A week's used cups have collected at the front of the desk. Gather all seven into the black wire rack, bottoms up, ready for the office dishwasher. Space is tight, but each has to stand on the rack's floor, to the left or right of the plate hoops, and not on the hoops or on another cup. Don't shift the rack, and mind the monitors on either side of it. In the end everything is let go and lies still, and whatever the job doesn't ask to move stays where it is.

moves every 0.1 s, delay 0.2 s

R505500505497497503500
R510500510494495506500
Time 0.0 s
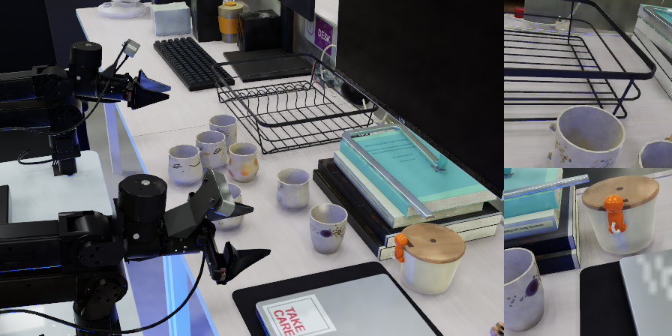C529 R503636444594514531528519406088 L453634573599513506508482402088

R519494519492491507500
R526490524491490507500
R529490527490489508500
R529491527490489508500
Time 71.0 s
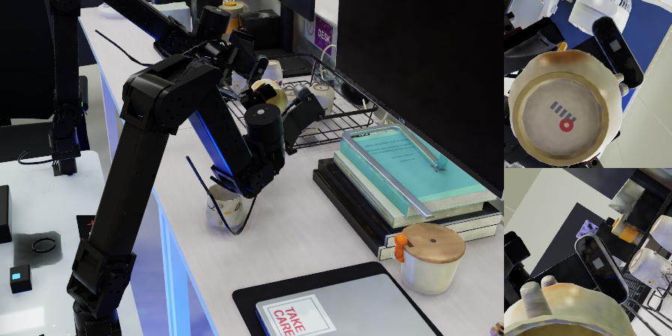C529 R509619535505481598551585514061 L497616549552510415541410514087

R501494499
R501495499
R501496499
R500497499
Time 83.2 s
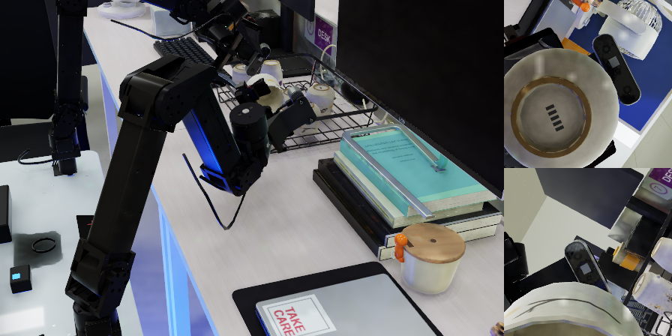C529 R508619540517477596546588513066 L497614555548526416554416505087

R501491500503501499490 L498496498
R501492500 L498497498
R500495500 L499498499
R500498500
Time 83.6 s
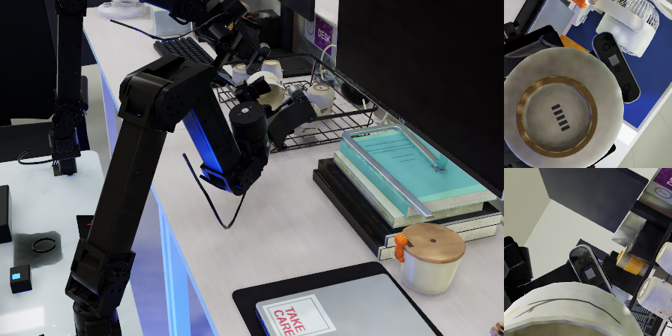C529 R508617540518474595547587515066 L497613554547524415554416506087

hold
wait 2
L505503493
L511507486
L516510479
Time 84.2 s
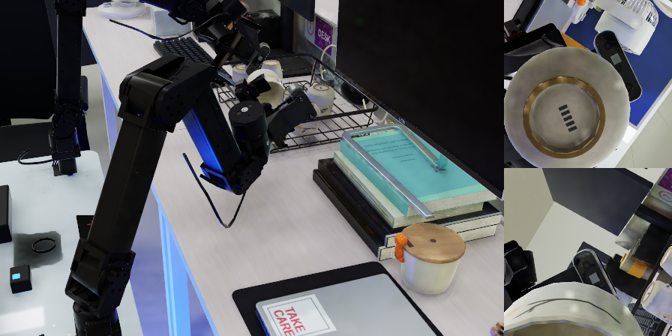C529 R508617540518474595547587515066 L497612554547523415553416507087

L520513479
L521513480
L520513482
L515510488
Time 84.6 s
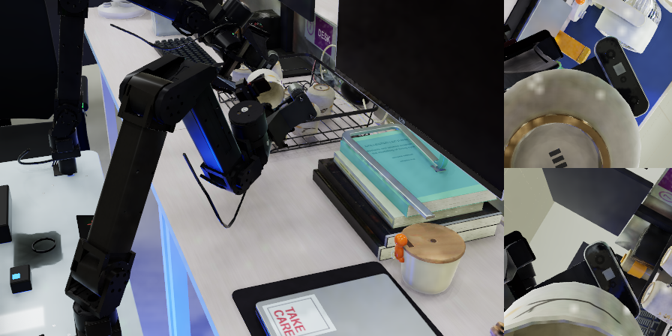C529 R508617540518474595547587515066 L503615545546523414553415506087

L510507494
L506505499501499501460
L505504501501499501460
L503504501501499501472
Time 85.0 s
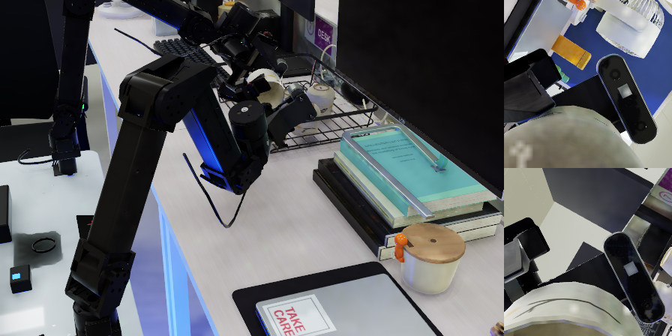C529 R508617540518474595547587515066 L506617542546523414553416506075

L503503501501498500476
L503503502501498500475
L503503502502498500475
R499500500500500500523 L503503502
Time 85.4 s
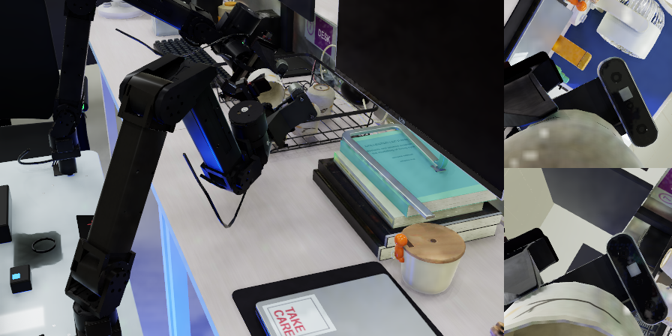C529 R508617540518474595547587515066 L506618542546523414554416506072

R499500500500499500523 L503503502
R499500500500500500517 L502502501
R500502500 L499498499
R501502500 L498498499
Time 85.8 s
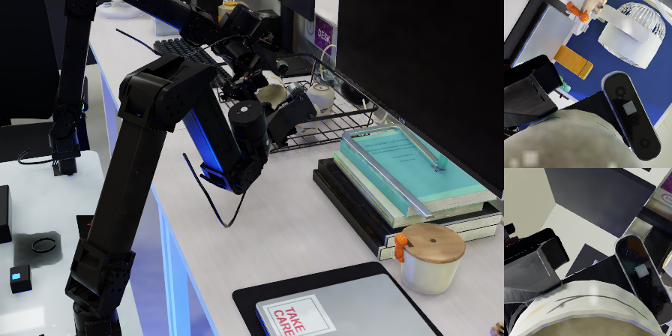C529 R508616540518473594547587516087 L507619542548526416554416506072

R500502500 L498498499
R500502500 L498498499
R502503493498501500500 L497498505501502500490
R503504487497502499500 L496498512503502500490
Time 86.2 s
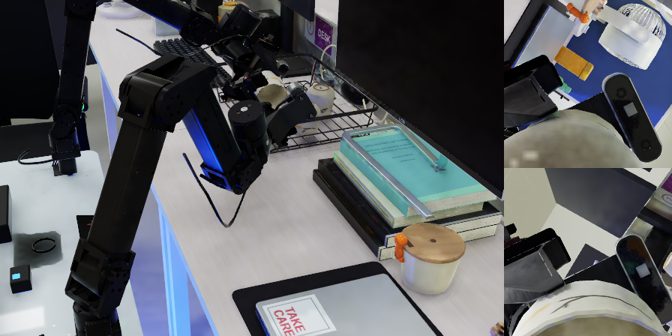C529 R508616540518473595547587516087 L507619542548526416554416505072

R504504475495505497500 L495500525510503500490
R505505467492508496500 L495505534516504500490
R502507464491509495500 L494511538520505500490
R499510464491510495500 L495516537521505501490
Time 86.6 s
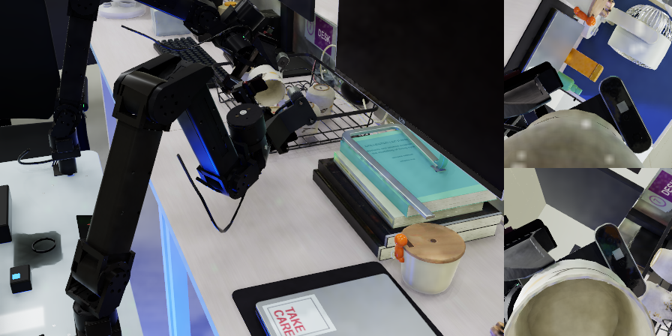C529 R509617534521477595549587510087 L507617548546531417553415497072

R497512464490510495500 L495517536521505501490
R499511463491511495500 L495515537520506501490
R499510463491511495500 L496514537520506501490
R500511463490511496500 L495514537520505501490
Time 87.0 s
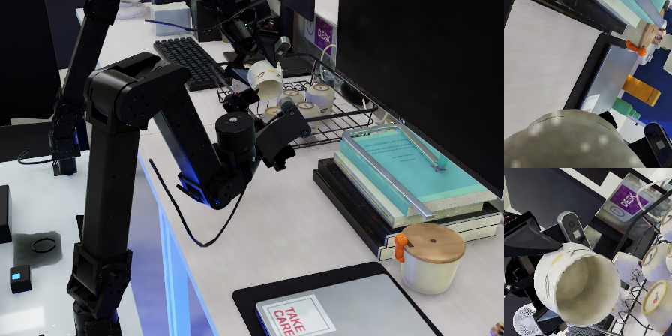C529 R507620518532486594555583494087 L507621564542553426551419470072

R499511463490510495500 L495513534520505502490
R499513463490510496500 L496511532520505502490
R499513465490511496500 L496511527520505502490
R499511466490511496500 L496510524520505502490
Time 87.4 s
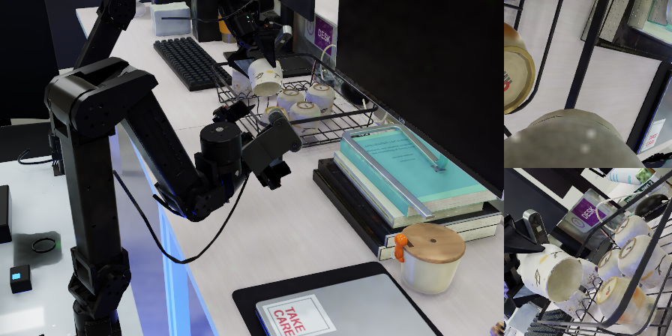C529 R506623503543494590558579478087 L507625578538570440548430448072

R500511470490511496500 L497508521520505501490
R500511474490510496500 L497508519520504501490
R501510479489510496500 L497507516520504501490
R501509482489510496500 L498505514521504501490
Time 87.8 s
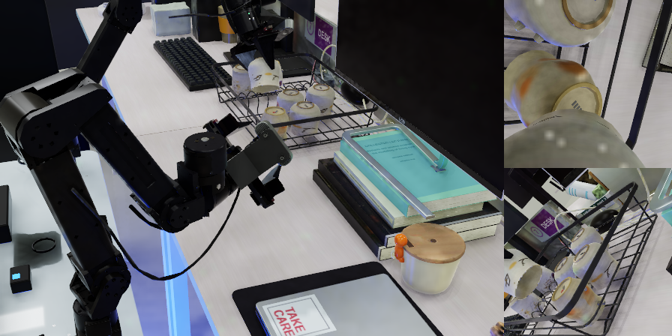C529 R505625492554500584559572463087 L506627586535583457544445429072

R502509485490511497500 L499502512521505500490
R502510487490511497500 L499500512522504499490
R502508489489511497500 L499499512522504499490
R502507489489511497500 L499500512522504500490
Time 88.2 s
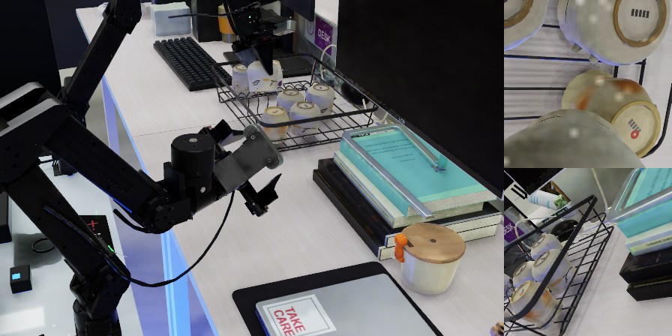C529 R505626486564506577557564448087 L506630590532592476539465415072

R502508490489511497500 L499501512521504500490
R502507490490511497500 L499501512522503499490
R502507490491510497500 L500499512519503499490
R502506489492509497500 L501498512517502499490
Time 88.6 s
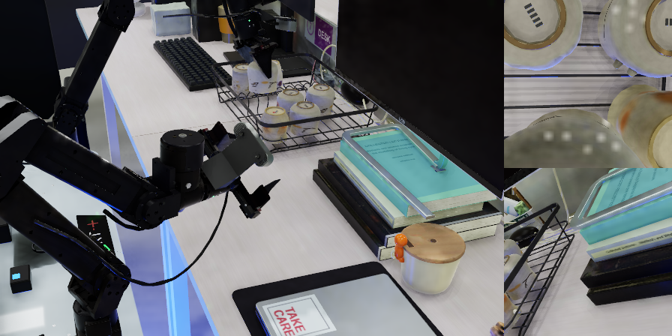C529 R505627483573511568553554435087 L506631593531595498533487407072

R502506493495505499500 L500498509510501499490
R502504496497503500500 L498498508506499500490
R501504499 L499497505503499500490
R501504499 L498497504503499500490
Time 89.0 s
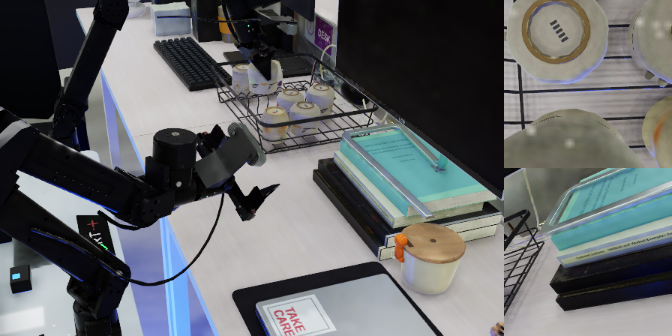C529 R505628481577512562550549428087 L506631594532594508530497405072

R501503499 L498498504503499500490
R501503499 L498498504503499500490
R501502499 L499498503
hold
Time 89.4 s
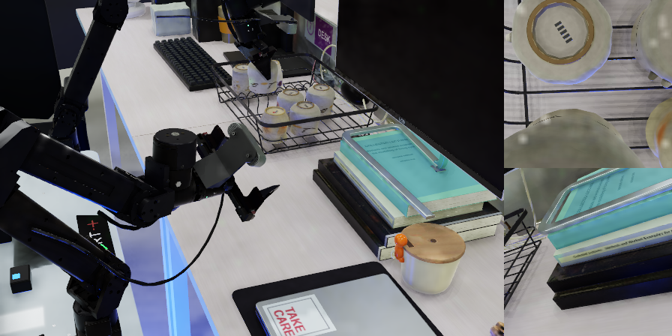C529 R505629481578513561549548428087 L506630595532594510530499405072

hold
hold
hold
hold
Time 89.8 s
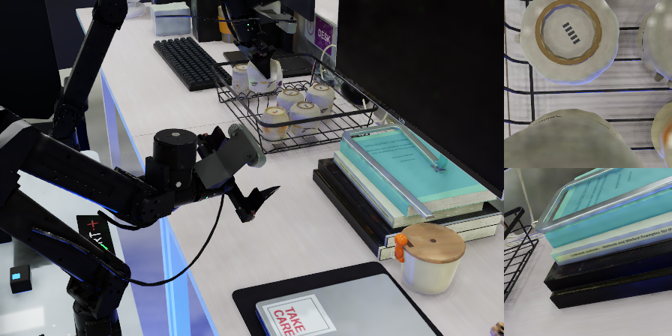C529 R505629481578513561549548427087 L506630596532594511531500405072

L500510500
L499519500
L499529500
L501533500
L503533501
L504532501
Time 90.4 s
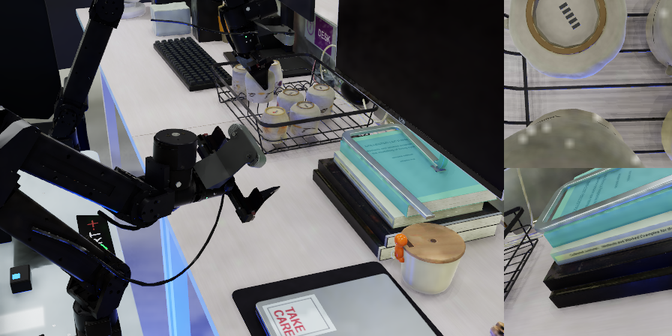C529 R505629481578513561549548427087 L504640595531595510531500405072

L504525501
L503520501
L503514501
L502511500
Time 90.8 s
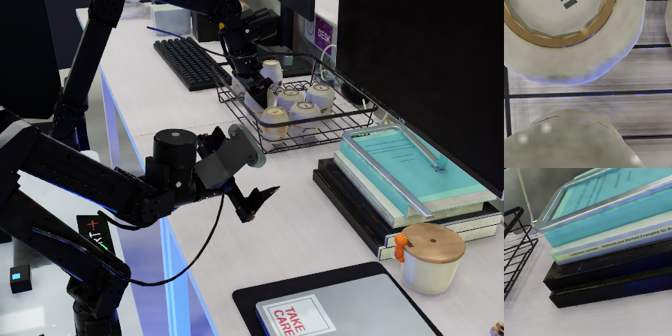C529 R505629481578513561549548427087 L505650595532594511531500405072

L502507500
L501506500
L500506500499499501514
L500506500499499501510
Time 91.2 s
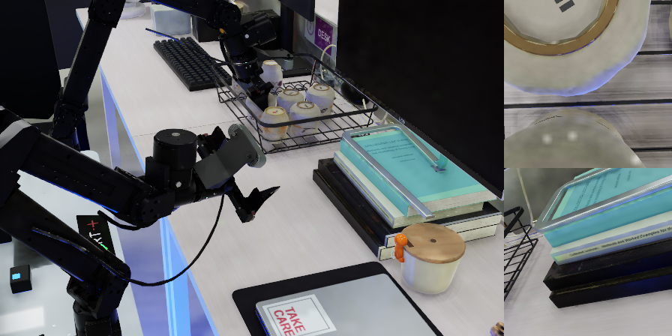C529 R505629481578513561549548427087 L505652595533594511531500405072

L499506500500500501507
L498507500
L499505500
L500502500
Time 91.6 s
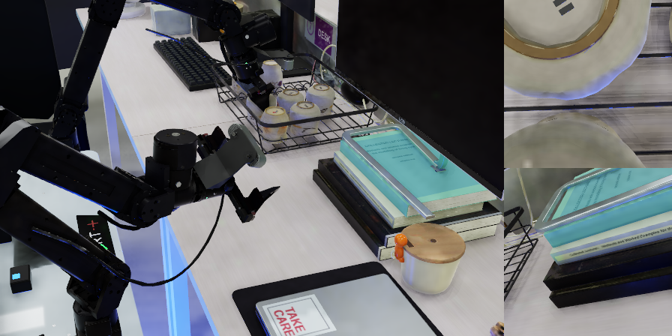C529 R505629481578513561549548427088 L505653595533594511531500405081

L498494499
L495487499
L491475497
L488464496
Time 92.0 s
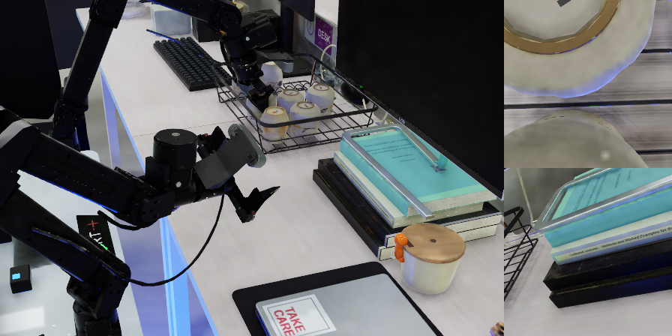C529 R505629481578513561549548427088 L505653595532594511531500405081

L486460495
L483462495
L483466495499499501505
L483467495499499501505
